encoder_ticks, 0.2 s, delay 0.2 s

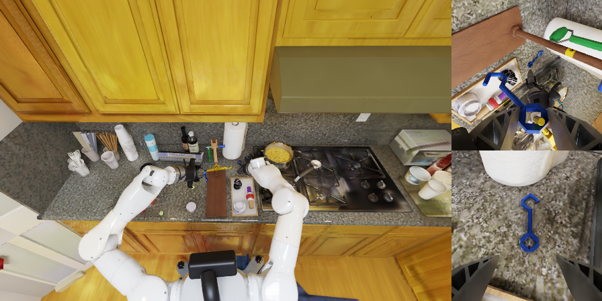R joints 25 -69 -61 -61 139 26 1, 697 -205 54, 57 13 -81, 22 -98 -1, 60. L joints -4 -35 -20 -100 159 -18 59, 528 46 276, 49 -62 -61, 68 -16 72, 28. Camera -87 -37 1111, 67 -4 -74, -6 -100 -1
2333,1257,1354,1351,3625,2346,2061,60,2006,1653,1823,911,3856,1848,2721,28

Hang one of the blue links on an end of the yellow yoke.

2333,1257,1354,1351,3625,2346,2061,60,2017,1654,1829,864,3863,1769,2676,0
